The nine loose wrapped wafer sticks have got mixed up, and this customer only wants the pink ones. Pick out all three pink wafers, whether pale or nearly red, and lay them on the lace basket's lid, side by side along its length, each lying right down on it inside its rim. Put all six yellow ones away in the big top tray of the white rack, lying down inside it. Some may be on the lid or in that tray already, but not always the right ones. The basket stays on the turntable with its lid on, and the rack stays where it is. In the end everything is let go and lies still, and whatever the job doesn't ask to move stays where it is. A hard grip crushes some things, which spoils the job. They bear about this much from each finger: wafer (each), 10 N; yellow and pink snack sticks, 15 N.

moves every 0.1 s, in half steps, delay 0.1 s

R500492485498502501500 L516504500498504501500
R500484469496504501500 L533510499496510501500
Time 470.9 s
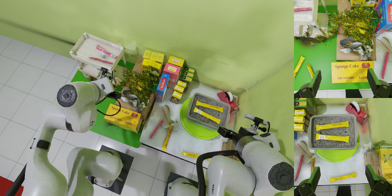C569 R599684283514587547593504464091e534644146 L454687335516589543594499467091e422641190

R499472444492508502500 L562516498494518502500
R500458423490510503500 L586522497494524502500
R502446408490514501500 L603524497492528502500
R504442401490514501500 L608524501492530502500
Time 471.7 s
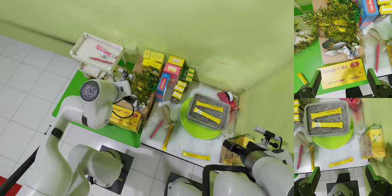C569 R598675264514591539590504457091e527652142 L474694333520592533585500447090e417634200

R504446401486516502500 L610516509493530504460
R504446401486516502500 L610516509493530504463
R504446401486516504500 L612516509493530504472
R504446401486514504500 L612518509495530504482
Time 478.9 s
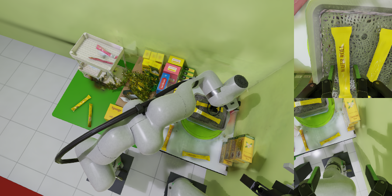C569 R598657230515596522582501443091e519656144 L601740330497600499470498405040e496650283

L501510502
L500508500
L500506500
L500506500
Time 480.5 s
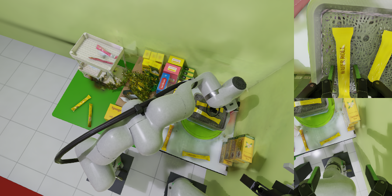C569 R598657230515596522582501443091e519656144 L602741330500600500471500404039e495648282

L499504502500500500485
L501506504500500500495
L501504504
L501504504
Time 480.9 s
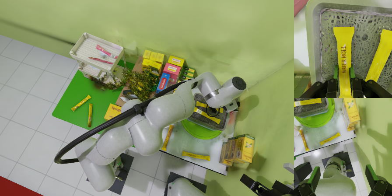C569 R598657230515596522582501443091e519656144 L601740329500600500471500404023e494648282

L501494504
L501484504
L501462504
L501440504
L501428504
L501420502
L502432501
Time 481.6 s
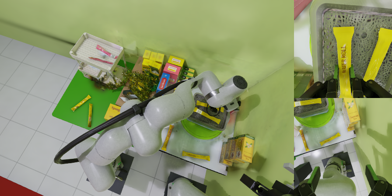C569 R598657230515596522582501443091e519656144 L601736330500600501471501404023e494647281

L506446500
L506462500
L508472498
L508476498
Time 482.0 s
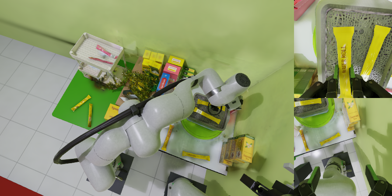C569 R598657230515596522582501442091e519656144 L600731330500600502471502404023e492645280

L508478498
L510478497
L510478497
L510478499
L512484499
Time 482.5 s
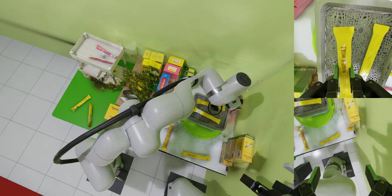C569 R598657230515596522582501442091e519656144 L600730330499600501471501404023e493645280

L512492499
L512500499
L508506500
L506508498
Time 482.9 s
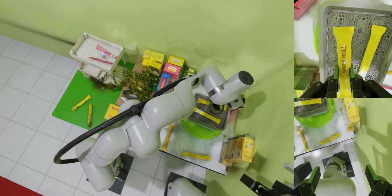C569 R598657230515596522582501442091e519656144 L601727330499600501471501404023e493645281

L504506499
hold
hold
hold
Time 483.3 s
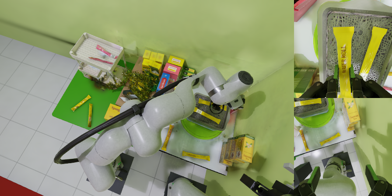C569 R598657230515596522582501442091e519656144 L602729330499600500471500404023e494646281

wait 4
L481496507
L467494515
L441488527
L417484537500502500500
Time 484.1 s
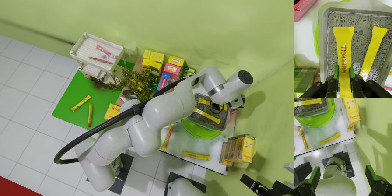C569 R598657230515596522582501442091e519656144 L601728331500600500470500404023e493646281

L398480543
L392478544
L389480541
L390482536
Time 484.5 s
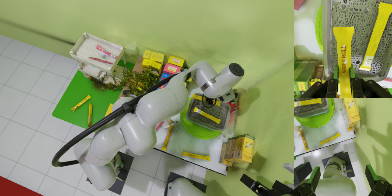C569 R598657230515596522582501442091e519656144 L590726338499600499470498405023e487641282

L391484534503502497500
L393486533
L394486535
L394486535503502497500
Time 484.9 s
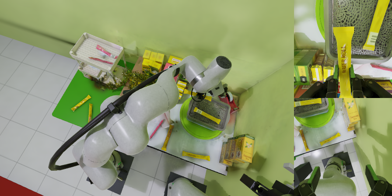C569 R598657230515596522582501442091e519656144 L577723345498600499469498405023e479634281

L394486535
L396484535
L396484535
L397484534503502497500
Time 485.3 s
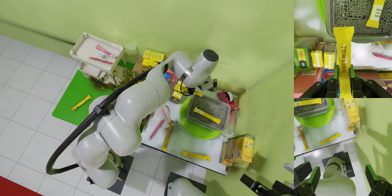C569 R598657230515596522582501442091e519656144 L563721351498600498468498405023e472630280

L397486534
L399486534
L399486534505502496500
L400486536505502496500
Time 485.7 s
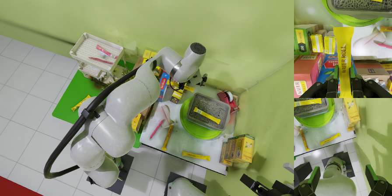C569 R598657230515596522582501443091e519656144 L550718358498600498467497406023e466626278

L400486536505502496500
L402486535
L402486535
L402486535503502497500
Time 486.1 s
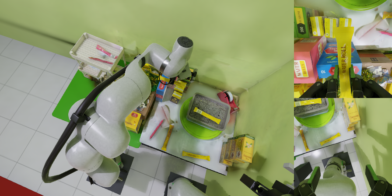C569 R598657230515596522582501443091e519656144 L537716364498600498466498406023e461624277

L403488533
L403488533
L403488533
L403486531504502499500
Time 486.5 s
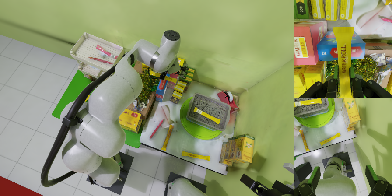C569 R598657230515596522582501443091e519656144 L524714371499600499465498406023e457622276

L401486531
L400486529
L402486529502502499500
L402486529
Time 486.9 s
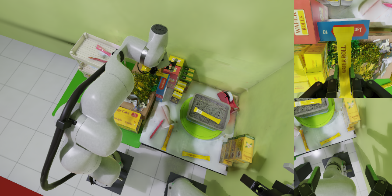C569 R598657230515596522582501443091e519656144 L511711378499600500464500407023e454622276

L402488527
L402488527499502498500
L404486526
L404486528
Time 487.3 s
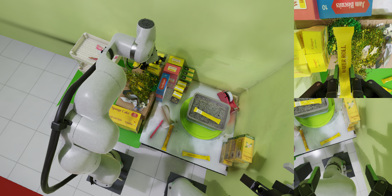C569 R598657230515596522582501443091e519656144 L497710384500600500463500407023e451621276

L405484530500502500500
L407484532
L408484534
L409486537498502501500
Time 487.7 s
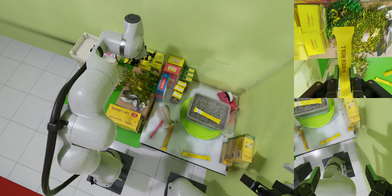C569 R598657230515596522582501443091e519656144 L484708390500600501463501407023e448621277

L409490539
L410494543
L409498548498502501500
L410502550
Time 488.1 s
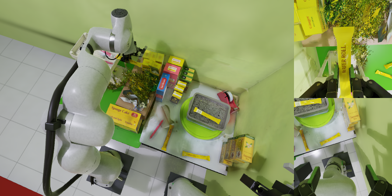C569 R598657230515596522582501443091e519656144 L470706395500600501462501408023e446622278

L410502550
L410504550498502501500
L410504552
L410504552
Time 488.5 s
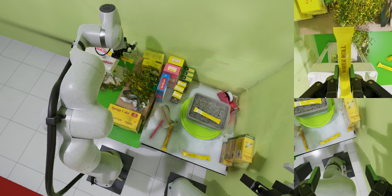C569 R598657230515596522582501443091e519656144 L457706401500600501461501408023e444623283

L409504552498502501500
L409504552
L409504552
L409504552499502502500
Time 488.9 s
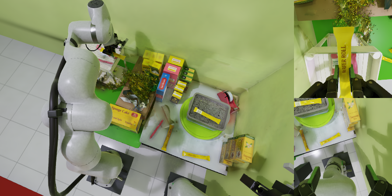C569 R598657230515596522582501443091e519656144 L444706408500600501460501408023e442626288

L407504553
L407504553
L407504555498502501500
L405504555
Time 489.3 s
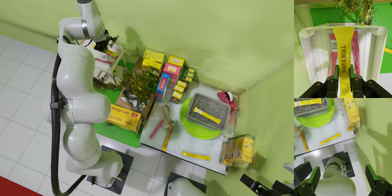C569 R598657230515596522582501443091e519656144 L431706414500600501459501409023e440630294

L405504555
L403504556498502501500
L403506556
L404508557
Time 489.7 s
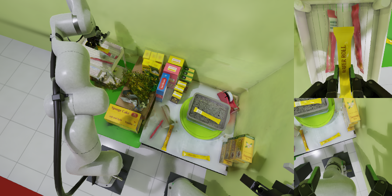C569 R598657230515596522582501443091e519656144 L418706420500600500458500409023e436636302

L410526556
L415542552
L440540539
L460550528
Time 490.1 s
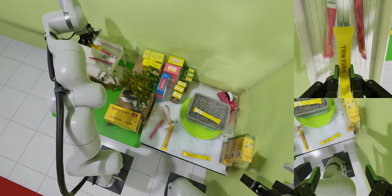C569 R598657230515596522582501443091e519656144 L406709427501600500457500410023e431644309

L476552519
L483552513
L483548513
L483544513
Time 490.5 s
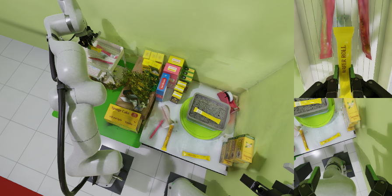C569 R598657230515596522582501443091e519656144 L404716428501600498457499410023e430649313

L484536511
L485532506
L486530504
L486526502
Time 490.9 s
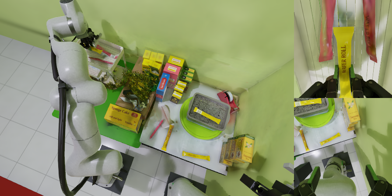C569 R598657230515596522582501443091e519656144 L404720429500600498457498410023e430650314

L488526501
L488526501
L490526503
L490522503
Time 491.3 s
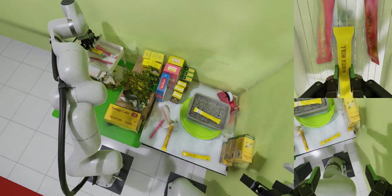C569 R598657230515596522582501443091e519656144 L403723429500600498457498410023e430650314

L490518503
L490512503
L490510503
L492508500
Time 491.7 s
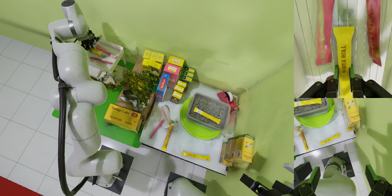C569 R598657230515596522582501443091e519656144 L403724430500600499457499410023e430650314

L493504498
L495500497
L499496496
L501494496
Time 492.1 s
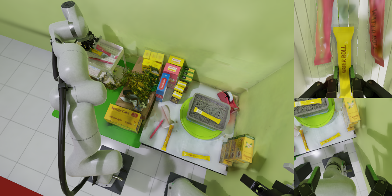C569 R598657230515596522582501443091e519656144 L402726430500600500458500409023e429650314

L501494496
L501494496
L499496496
hold
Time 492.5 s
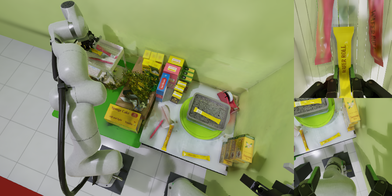C569 R598657230515596522582501443091e519656144 L402725430500600500458500409023e429650314

hold
hold
hold
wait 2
L496500495
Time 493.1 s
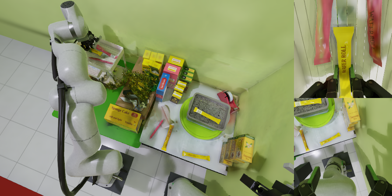C569 R598657230515596522582501443091e519656144 L402725430500600500458500409023e429649313

L495502489
L492502486
L491504484
L494502487
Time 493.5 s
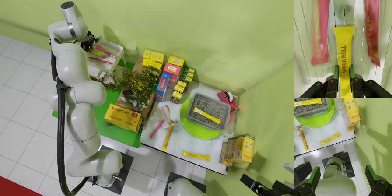C569 R598657230515596522582501443091e519656144 L401725428500600500457500409023e429649313

L497502490
L500502494502502499515
L499500498502502501515
L499500498501500502512
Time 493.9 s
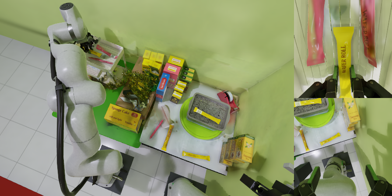C569 R598657230515596522582501443091e519656144 L401726427500600500457500410030e429647312

hold
hold
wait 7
L500474500
L498446501
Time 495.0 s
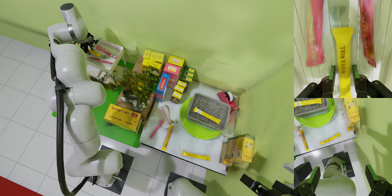C569 R598657230515596522582501442091e519656144 L401726427499600500457500410038e430646311

L509420489
L522400475
L542422455498494499500
L556450441496488499500
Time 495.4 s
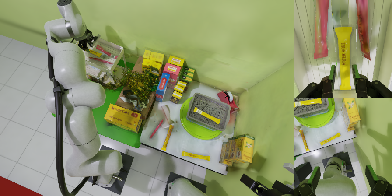C569 R598657230515596522582501442091e519656144 L402716427499600502457501410038e430643308

L567482426495486497500
L565500420493486498500
L547506437498490499500
L539506444500490500500
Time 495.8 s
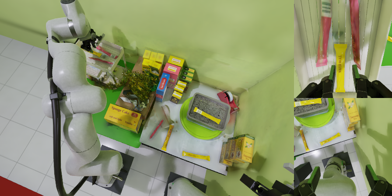C569 R598657230515596522582501442091e519656144 L412711419499600500463500407038e434636301

L530504452500490500500
L528502457500490500500
L525500464500492500500
L518498474
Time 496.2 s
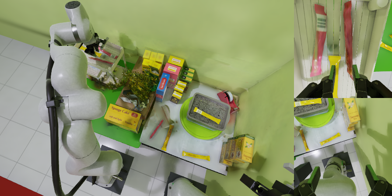C569 R598657230515596522582501442091e519656144 L417712412499600500467500406038e436631295

L515498479
L512498482502496499500
L512498484
L513496486502494499500
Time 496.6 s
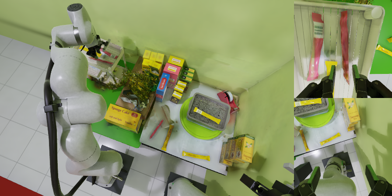C569 R598657230515596522582501442091e519656144 L420713409499600500468500405038e437628292

L513496486
L511496489
L507496494
L503496497
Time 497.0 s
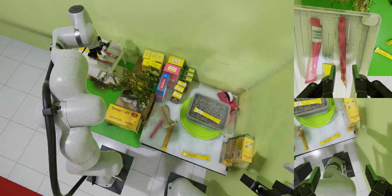C569 R598657230515596522582501442091e519656144 L421713407500600500470500405038e437627290

L501494502
L499494504
L499494504
L499496504
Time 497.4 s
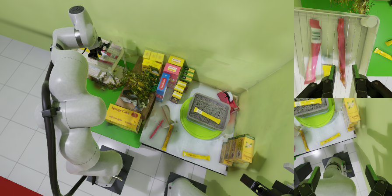C569 R598657230515596522582501442091e519656144 L422713406500600500470500404038e437626289

L499496504
L499496504
L499498502
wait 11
L501512504
L502524508
L505536509498502501500
L507548511
L507550509
L506546507
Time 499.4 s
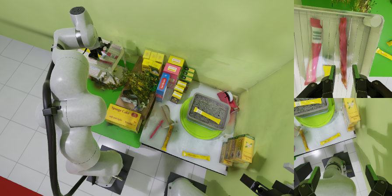C569 R598657230515596522582501442091e519656144 L422715407499600500471500404038e437627290

L507540502
L506536500
L506534498
L505532496
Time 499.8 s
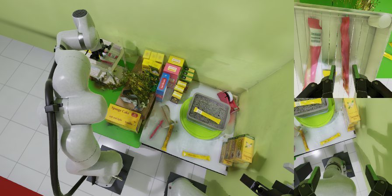C569 R598657230515596522582501442091e519656144 L422720408499600500470500404038e437628292

L505528496
L505528496
L507530496
L507528496
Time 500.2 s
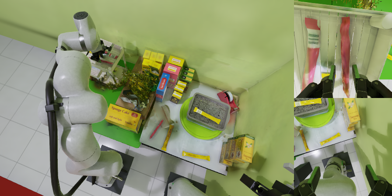C569 R598657230515596522582501442091e519656144 L422722408499600500470500404038e437629292

L507524496
L505520496
L505516496
L506514498
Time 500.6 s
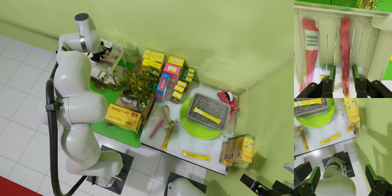C569 R598657230515596522582501442091e519656144 L422724408499600500470500404038e437629293

L506514498
L506512498
L504512499
L504508499
L502504499
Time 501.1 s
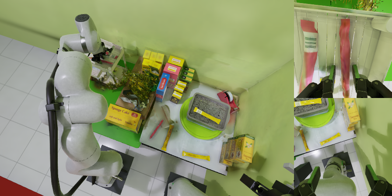C569 R598657230515596522582501442091e519656144 L422726408499600500470499405038e438629293

hold
hold
L500498500501502498484
L500498500501502498484
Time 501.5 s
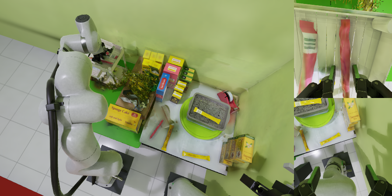C569 R598657230515596522582501442091e519656144 L423726408499600500470499405037e438629293

L502498499499502498487
hold
hold
hold
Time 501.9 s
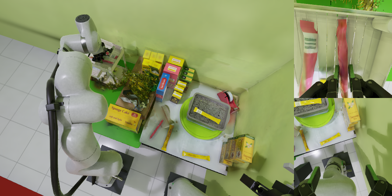C569 R598657230515596522582501442091e519656144 L423726408499600500469500405022e438629293

hold
hold
hold
hold
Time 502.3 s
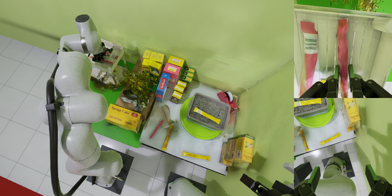C569 R598657230515596522582501442091e519656144 L423726408500600500469500405022e437629293

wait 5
L499500498500500500506
L499500498500500500506
hold
hold
hold
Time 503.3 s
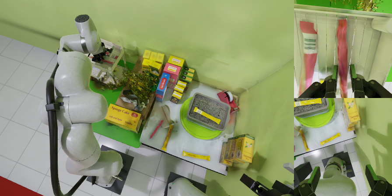C569 R598657230515596522582501442091e519656144 L423726408500600500469500405028e437629293

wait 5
L500500500500500500493
L500500500500500500493
L500500500500500500495
hold
hold
